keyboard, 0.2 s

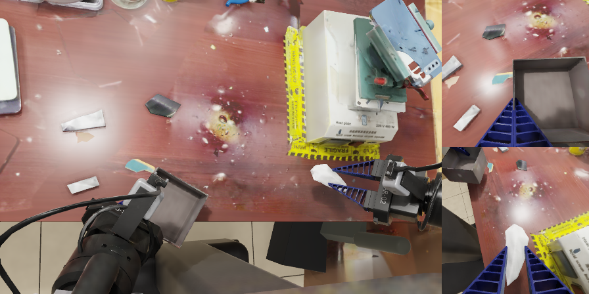R 400 590 45, -66 71 24, 34 0 94, 27. L 45 642 7, 32 76 57, 87 1 -50, 2. Camera 710, 28 95 15, 96 -28 0

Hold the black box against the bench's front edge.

R> x10 L> a8 f3 s24 q5 x2
